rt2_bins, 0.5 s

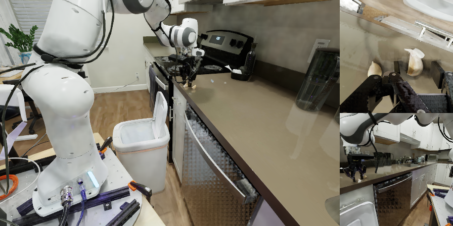R 666 190 15, 0 0 -100, 9 100 0, 48. Camera -23 -494 352, 55 68 -49, 78 -63 0

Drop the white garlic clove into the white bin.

0 128 128 128 128 128 128 231
